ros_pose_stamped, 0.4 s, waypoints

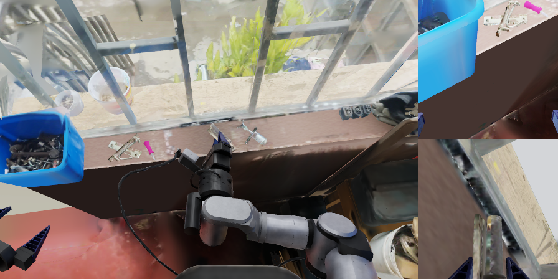R 506 -11 25, 92 4 -39, 37 -42 83, 28. L 244 413 180, 74 -31 -59, -39 -92 -1, 103. Camera 151 0 850, 39 2 -92, 0 -100 -2
right_pose: {position: {x: 0.5058, y: -0.0115, z: 0.0251}, orientation: {x: 0.697, y: 0.457, z: 0.474, w: 0.284}}
right_gripper: {position: 0.0276}
left_pose: {position: {x: 0.2441, y: 0.4133, z: 0.1801}, orientation: {x: 0.875, y: -0.179, z: 0.442, w: 0.085}}
left_gripper: {position: 0.1034}

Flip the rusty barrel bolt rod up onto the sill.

right_pose: {position: {x: 0.4875, y: -0.0118, z: 0.0384}, orientation: {x: 0.697, y: 0.457, z: 0.474, w: 0.284}}
right_gripper: {position: 0.0286}
